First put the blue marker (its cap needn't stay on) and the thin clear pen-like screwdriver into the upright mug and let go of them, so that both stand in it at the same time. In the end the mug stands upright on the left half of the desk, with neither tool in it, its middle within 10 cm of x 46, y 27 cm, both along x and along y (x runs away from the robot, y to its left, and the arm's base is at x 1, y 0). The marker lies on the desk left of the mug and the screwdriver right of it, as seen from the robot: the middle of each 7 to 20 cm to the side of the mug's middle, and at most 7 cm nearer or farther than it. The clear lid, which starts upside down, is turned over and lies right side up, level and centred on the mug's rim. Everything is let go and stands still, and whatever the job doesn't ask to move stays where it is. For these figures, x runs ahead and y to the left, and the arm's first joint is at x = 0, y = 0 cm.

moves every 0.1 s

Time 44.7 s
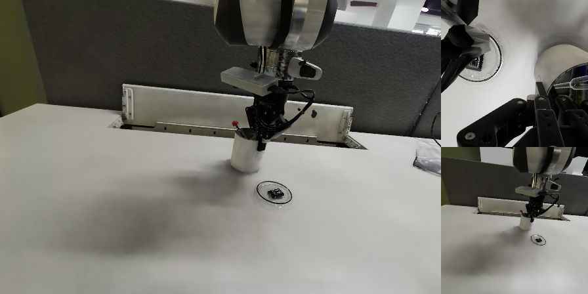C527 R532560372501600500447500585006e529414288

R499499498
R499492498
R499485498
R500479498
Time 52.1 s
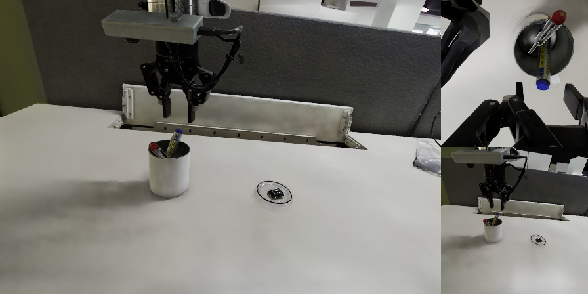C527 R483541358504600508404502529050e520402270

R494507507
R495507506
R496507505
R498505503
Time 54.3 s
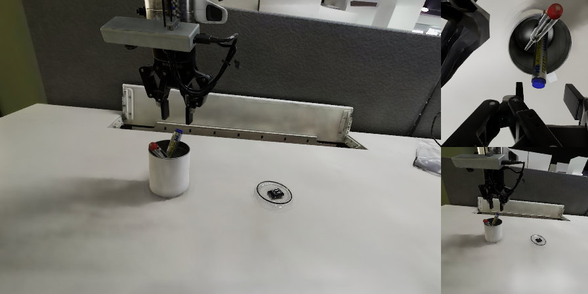C527 R482542359504599510404501529050e519403271

hold
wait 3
R499502500502503499500
R499503499505506498500
R499504498507510497500
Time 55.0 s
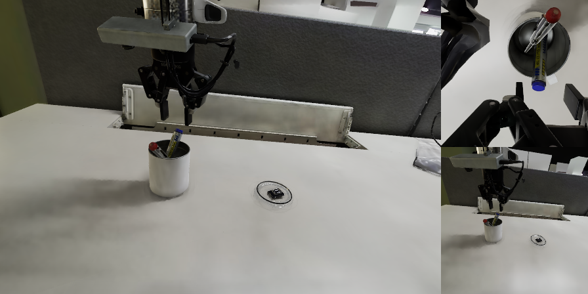C527 R482542358504599510405501531050e518403271

R500505500509511496500
R501506502510511496500
R502506504511510495500
R504507506512510494500
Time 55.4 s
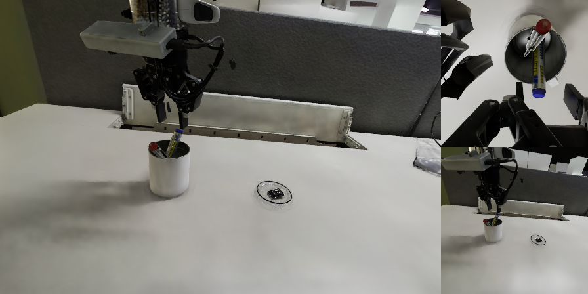C527 R481543356508599515410501543050e515403267

R504508508512510494500
R504513510511509494500
R504516511510507495500
R505522515508504496500
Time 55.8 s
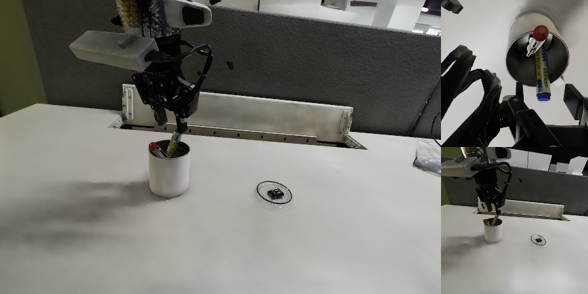C527 R481545354514597521416501554050e510405263

R506526518507501496500
R507525519505499497500
R505522520505499497500
R502515519504499498500
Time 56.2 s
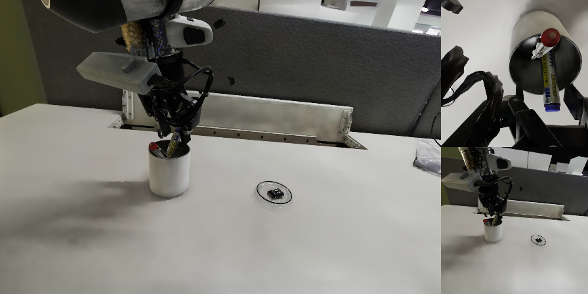C527 R483551355516596522417501555050e507408264

R500509519504499498500
R498506518504499499500
R498504517504499499500
R499505516504499499460
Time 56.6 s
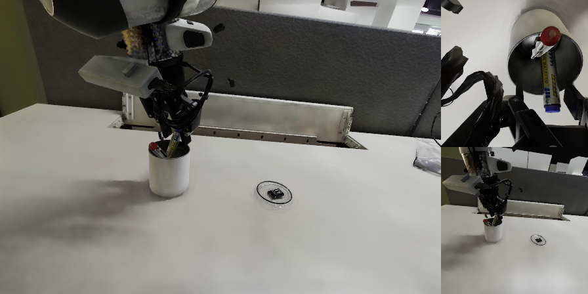C527 R483551356516596522417501555050e506409265

R499505515504499499460
R500505514503498499460
R500505510502499499466
R500504506501499499481
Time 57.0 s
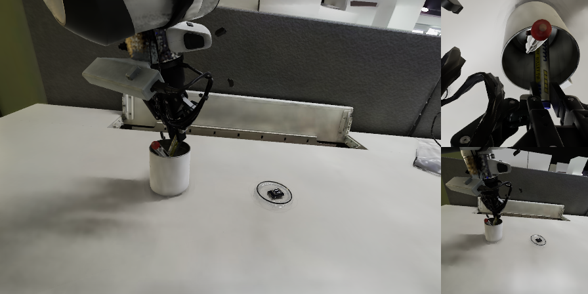C527 R483552359516595525416500554019e506410266

R500504502501500499481
R500504499500500499481
R500504498
R501504498
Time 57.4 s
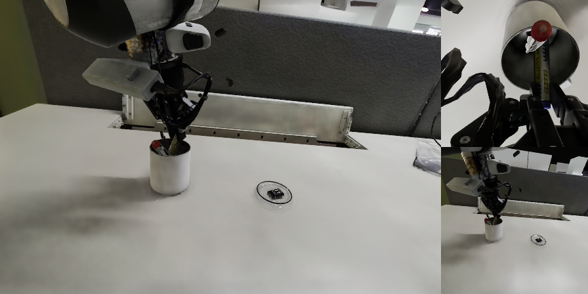C527 R483552360517595526416500554018e505411266

R501504498
R501503498
R502494500
R504484502
R506470506
R508457509
R510443508
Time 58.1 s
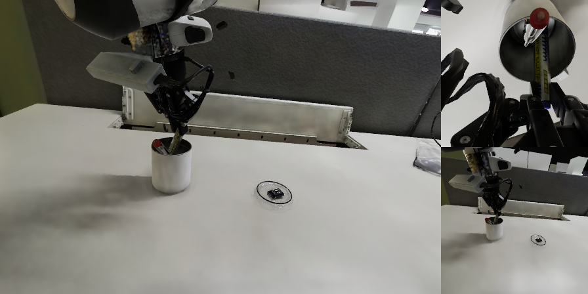C527 R483549363517595527416500554018e506410266

R510434504
R507429497497499501490
R505428491497498501490
R492429483489497505490
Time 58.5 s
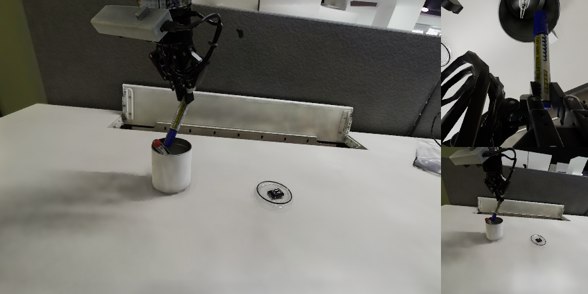C527 R485531368518594528417499555018e513402263

R481430476482497509490
R461455470476496514490
R444479468474496517490
R438510469473495518490
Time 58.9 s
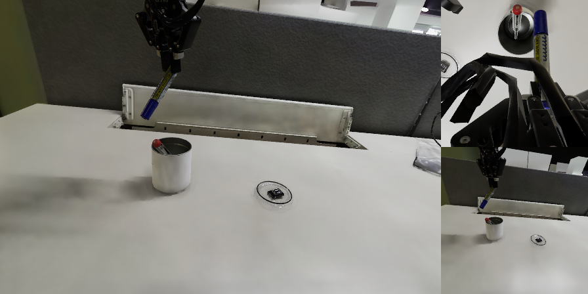C527 R476518362507599510416501554018e519398263

R438534471473495517490
R442550476472495517490
R445558480472496517490
R448560484472496518490
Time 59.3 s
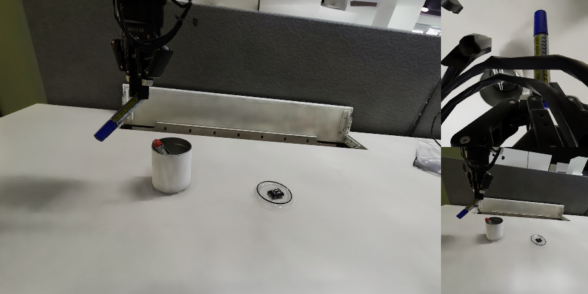C527 R463534355494599484415503552018e515409274

R449558485473496519490
R452556487473495519490
R453554488473495520490
R457554490473496520490
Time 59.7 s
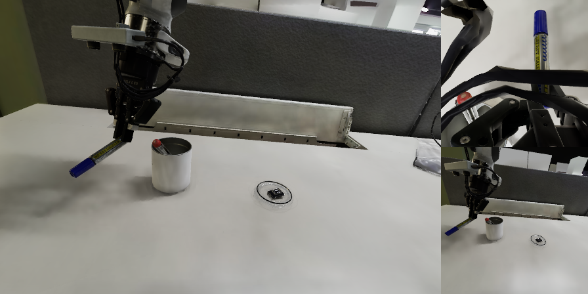C527 R455555351483590460413505550018e513430289

R459554492473496521490
R465541495480497518490
R470526499488498515490
R473512499494498511490
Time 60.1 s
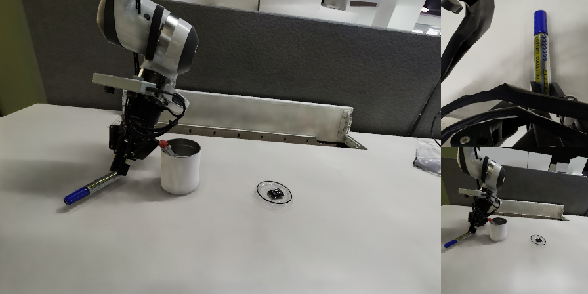C527 R452574351475579445413506549019e515454299

R474500496496498509490
R474491494497498509490
R475493493498498508490
R478494492498498507490
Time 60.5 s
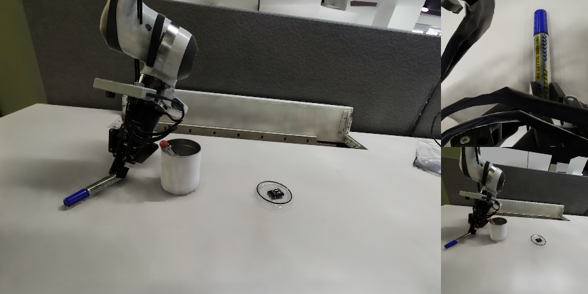C527 R450575352474579444412505548018e516459299

R479496491498499507490
R480497491497499507490
R480498491498499507490
R480499491498499507490
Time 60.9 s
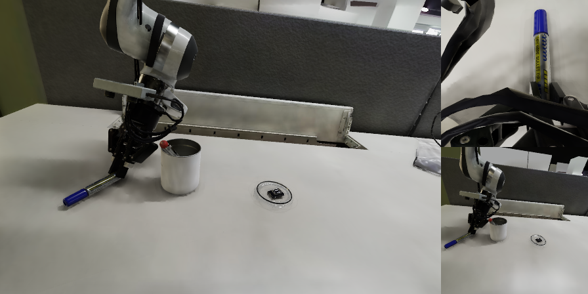C527 R450575352474578444412505548018e516460299

R481499491498499507490
R481499491498499507490
R481499491498499507490
R481499491498499507490
R481499491498499507490
R481499491498499507490
R481499491498499507490
R481499491498499507490
R481499491498499507490
R481496491498499507521
R481494491498499507521
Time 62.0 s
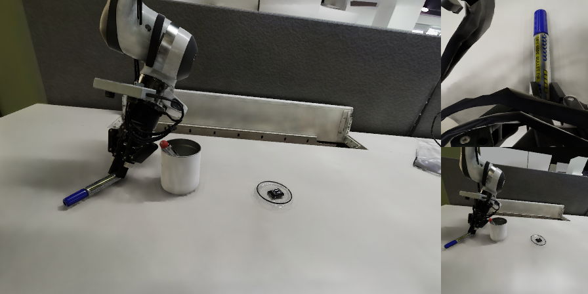C527 R450575352474578444412505548018e516460299

R481494491498499507521
R481493492498499507515
R483476499498499507500
R500500500500500500500
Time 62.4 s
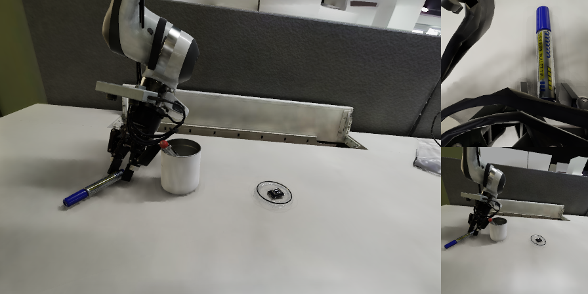C527 R451576352473578444413505549040e516461300

R500500500
R499501498
R496499496
R495499496
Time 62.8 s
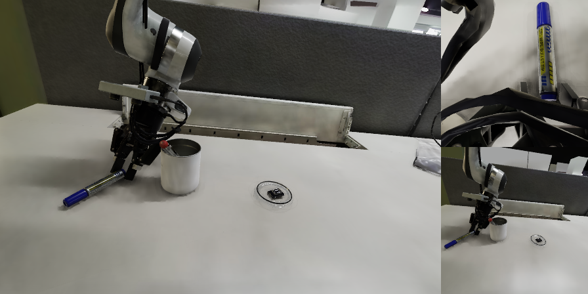C527 R452576353473579444413506549040e517461300

R495499495
R495499495
R495499495
R495496495
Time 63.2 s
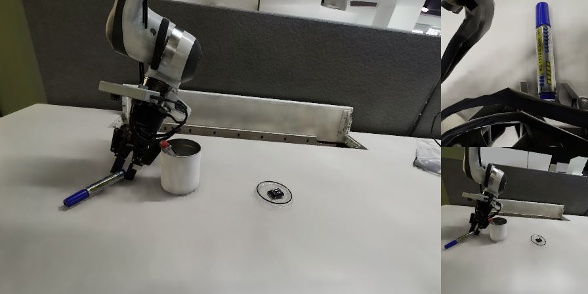C527 R452576353473579444413506549040e517461300

R495494495
R495494495
R495494495
R498479501
R501465506
R506443507505498499509
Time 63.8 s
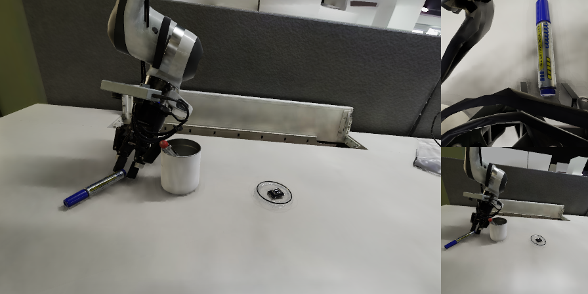C527 R454575355474580445414506550040e517459300

R510423503509498497509
R514409494512497495509
R519403482514496494500
R525404471514496493500
